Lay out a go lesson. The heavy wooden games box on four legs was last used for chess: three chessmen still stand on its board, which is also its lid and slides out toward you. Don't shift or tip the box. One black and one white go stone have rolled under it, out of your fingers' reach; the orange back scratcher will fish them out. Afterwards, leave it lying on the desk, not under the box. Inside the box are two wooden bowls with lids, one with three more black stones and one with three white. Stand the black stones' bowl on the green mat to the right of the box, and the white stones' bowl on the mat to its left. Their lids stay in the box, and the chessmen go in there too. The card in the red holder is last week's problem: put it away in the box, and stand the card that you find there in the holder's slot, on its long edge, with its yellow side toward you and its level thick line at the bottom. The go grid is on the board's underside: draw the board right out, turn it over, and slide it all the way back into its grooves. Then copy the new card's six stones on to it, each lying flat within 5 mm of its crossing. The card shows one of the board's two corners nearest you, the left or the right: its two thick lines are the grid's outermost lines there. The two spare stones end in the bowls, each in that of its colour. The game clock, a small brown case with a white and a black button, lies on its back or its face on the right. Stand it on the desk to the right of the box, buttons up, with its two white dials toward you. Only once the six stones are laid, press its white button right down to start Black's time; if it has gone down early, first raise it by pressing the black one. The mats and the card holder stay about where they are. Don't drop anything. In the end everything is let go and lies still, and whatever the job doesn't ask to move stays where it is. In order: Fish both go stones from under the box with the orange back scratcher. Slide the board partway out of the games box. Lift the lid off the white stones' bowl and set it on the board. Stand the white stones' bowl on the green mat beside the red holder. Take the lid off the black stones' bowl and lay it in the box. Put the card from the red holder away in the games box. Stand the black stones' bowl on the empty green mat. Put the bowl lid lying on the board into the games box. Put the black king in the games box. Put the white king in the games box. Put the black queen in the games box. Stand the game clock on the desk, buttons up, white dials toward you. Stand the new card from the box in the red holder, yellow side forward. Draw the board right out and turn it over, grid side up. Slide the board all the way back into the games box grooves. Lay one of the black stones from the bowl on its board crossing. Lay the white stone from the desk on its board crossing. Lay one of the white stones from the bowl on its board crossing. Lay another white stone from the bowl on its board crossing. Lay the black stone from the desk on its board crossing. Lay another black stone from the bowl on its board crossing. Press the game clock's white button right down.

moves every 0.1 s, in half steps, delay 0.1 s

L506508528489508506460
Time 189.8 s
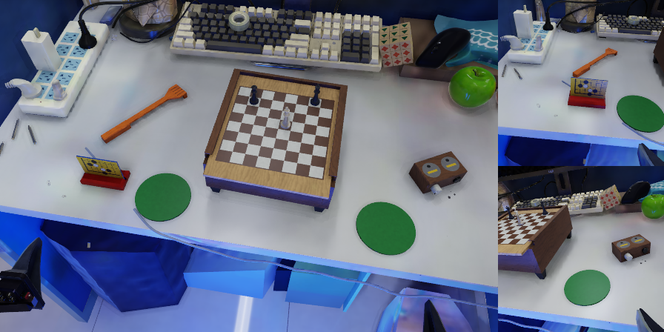C554 R556615290490515598598516508088 L423617310512525596599493489088

L511518557479514513460
L515502555487516510460
L518492558491518511479
L515500567486520514491
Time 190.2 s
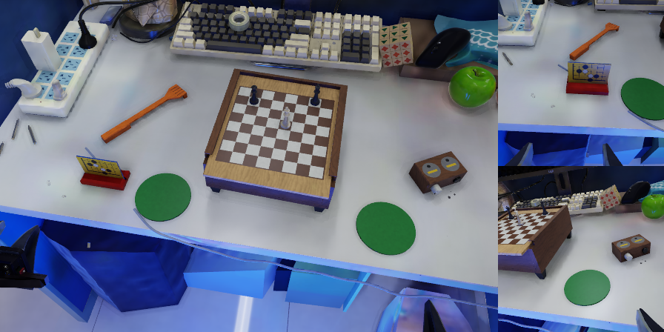C554 R556615290490515598598516508088 L424622319517540590598497483036

L513502555487516512500
L513504555485518512500
L514508565482520514500
L513512551483516512500
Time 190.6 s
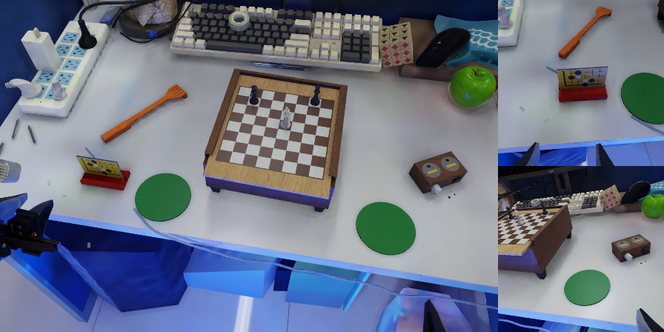C554 R556615290490515598598516508088 L426624329522552583597501474035

L514514549481516512500
L514518559476520515500
L512514549481516512500
L512518545479518513500
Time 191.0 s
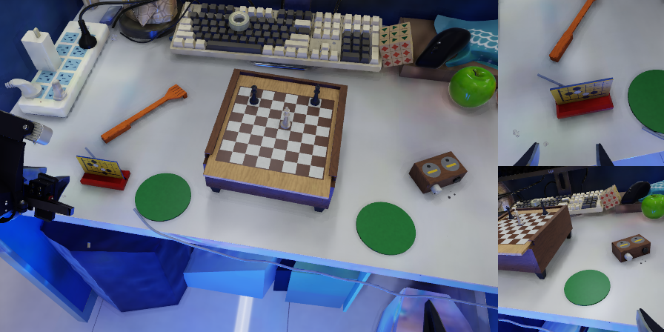C554 R556615290490515598598516508088 L428627340525564573593505464035

L513520555476520515500
L512516547481516512500
L514518543479516513500
L515520555474520513500
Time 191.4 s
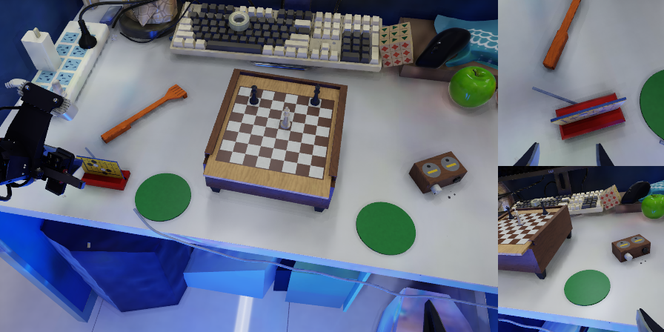C554 R556615290490515598598516508088 L430630350526575561589507455035

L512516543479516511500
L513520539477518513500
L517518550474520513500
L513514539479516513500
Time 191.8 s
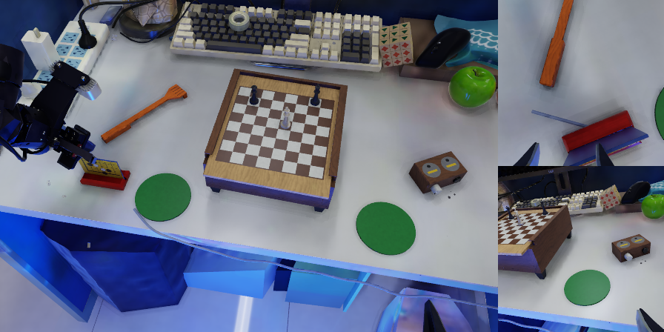C554 R556615290490515598598516508088 L432634363525585546582506443035

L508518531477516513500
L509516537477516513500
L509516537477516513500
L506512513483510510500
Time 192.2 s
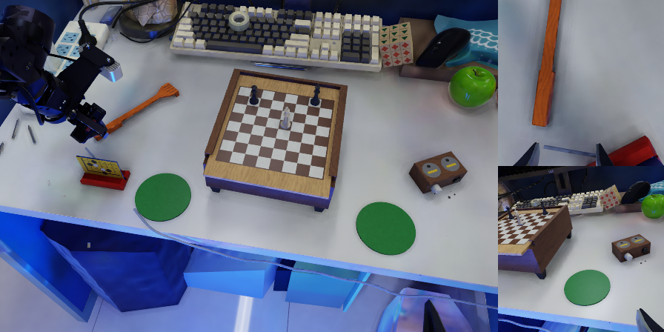C554 R556615290490515598598516508088 L434637372522592532576504436035

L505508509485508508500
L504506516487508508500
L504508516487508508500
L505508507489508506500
